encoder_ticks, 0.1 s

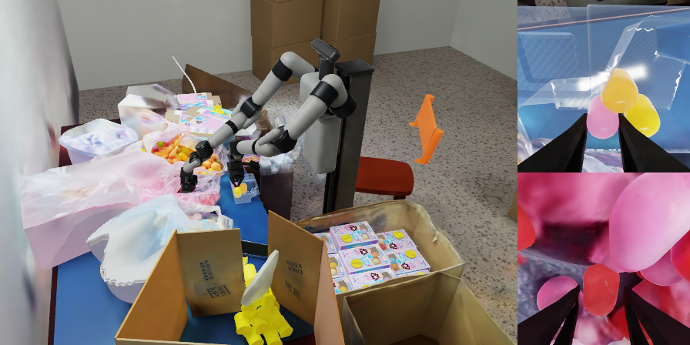R joints -34 7 -35 -52 -42 32 -53, 583 -143 24, 22 1 -97, 95 -23 22, 43. L joints -50 3 -84 -72 -49 -26 -63, 343 -107 47, 0 1 -100, 15 99 1, 31. Camera 856 1552 1296, -29 -77 -56, -94 35 0
1666,2122,1645,1453,1573,2408,1440,43,1476,2084,1088,1224,1489,1754,1332,31

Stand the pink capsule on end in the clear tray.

1666,2117,1650,1462,1570,2404,1439,44,1476,2083,1088,1224,1488,1753,1333,25
